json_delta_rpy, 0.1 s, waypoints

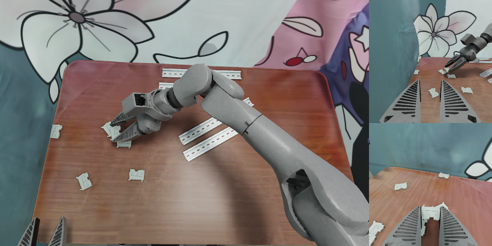R 541 113 50, -10 76 -65, 99 12 0, 45. L 300 246 156, 93 -8 -36, -8 -100 0, 50. Camera 325 -40 724, 31 -9 -95, -12 -99 5

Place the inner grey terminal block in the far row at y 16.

{"right": {"position": {"x": 6.6, "y": 10.8, "z": 2.2}, "rotation": {"roll": 0.1, "pitch": 0.2, "yaw": -8.4}, "grip": 0.34}, "left": {"position": {"x": 0.0, "y": 0.0, "z": -0.2}, "rotation": {"roll": 0.1, "pitch": 0.0, "yaw": 0.1}}}
